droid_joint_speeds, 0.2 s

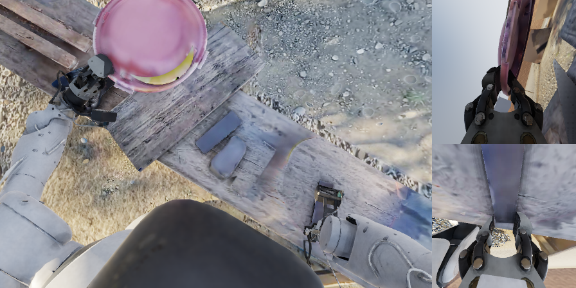R joints 29 -68 -77 -111 55 20 10, 291 -242 19, 0 -1 -100, 31 -95 1, 41. L joints 99 -65 -110 -65 121 41 67, 361 456 182, 87 -32 37, 35 -13 -93, 8. Camera 190 25 1026, 16 10 -98, 54 -84 0

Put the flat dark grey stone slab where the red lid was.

[-0.06, 0.06, 0.04, 0.04, -0.08, 0.02, 0.01, 0.56, 0.00, 0.00, 0.00, 0.00, 0.00, 0.00, 0.00, 1.00]
